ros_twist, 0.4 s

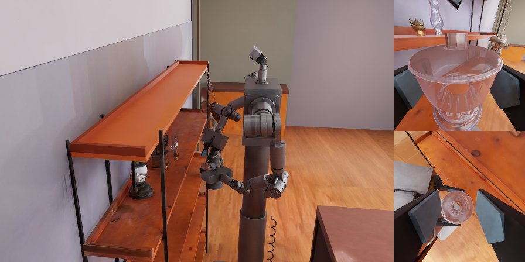R 284 -31 46, 38 40 -83, 73 -68 0, 44. L 280 -29 -34, 62 -78 -10, -78 -62 0, 66. Camera 81 1767 860, 13 -93 -34, -99 -14 0

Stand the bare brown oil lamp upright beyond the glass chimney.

right_twist: {linear: {x: -0.004, y: 0.013, z: -0.074}, angular: {x: 0.03, y: 0.00, z: 0.00}}
right_gripper: {position: 0.044}
left_twist: {linear: {x: 0.000, y: 0.000, z: 0.000}, angular: {x: 0.00, y: 0.00, z: 0.00}}
left_gripper: {position: 0.052}
